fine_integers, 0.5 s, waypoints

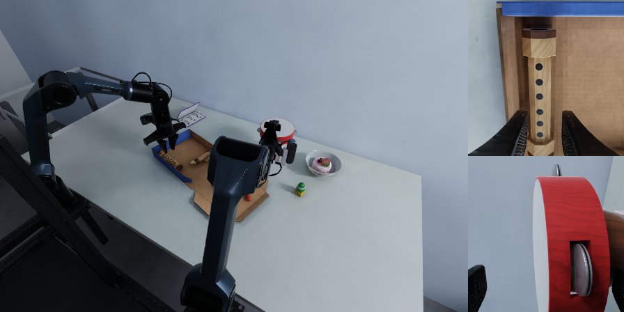R 548 -194 141, 97 20 -15, -14 -3 -99, 91. L 348 146 74, -3 3 -100, 97 -24 -4, 25. Camera -109 -429 657, 63 39 -67, 52 -85 0
54801,-19438,14070,-14166,11542,-9964,9102,34822,14577,7417,-24441,-19072,147,2543

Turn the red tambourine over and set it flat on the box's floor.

54982,-19795,14013,-14174,11664,-9968,9248,34735,14549,7425,-24316,-19101,240,2536
